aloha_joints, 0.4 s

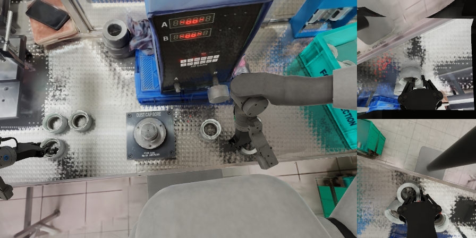R joints 108 38 -131 -116 1 -40 64, 211 -179 30, -36 -11 -93, -30 95 0, 12. L joints -49 111 79 -107 112 -34 26, 294 487 27, 33 -13 -94, 38 93 0, 21. Camera 131 43 756, 27 -3 -96, -12 -99 0
[-0.856, 1.934, 1.374, -1.871, 1.957, -0.591, 0.449, 0.29, 1.881, 0.671, -2.278, -2.032, 0.014, -0.704, 1.110, 0.17]

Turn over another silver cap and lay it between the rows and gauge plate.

[-0.885, 2.023, 1.254, -1.897, 1.917, -0.687, 0.674, 0.40, 2.071, 0.752, -2.231, -2.076, 0.212, -0.805, 1.166, 0.00]
